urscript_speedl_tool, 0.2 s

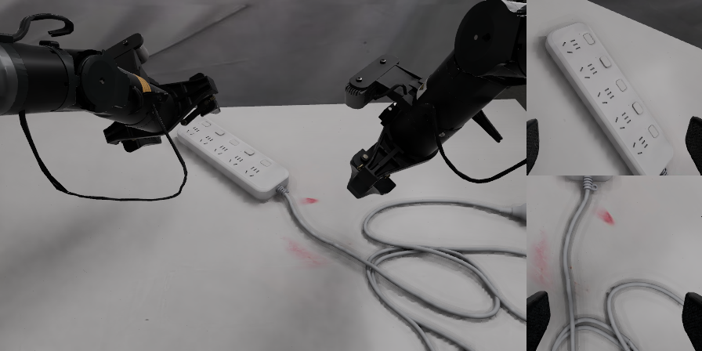R 142 349 382, -25 92 32, 71 -5 70, 91. L -127 337 484, 27 69 67, 90 -43 9, 99. Camera 483, -2 68 73, 100 3 0

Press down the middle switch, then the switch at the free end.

halt
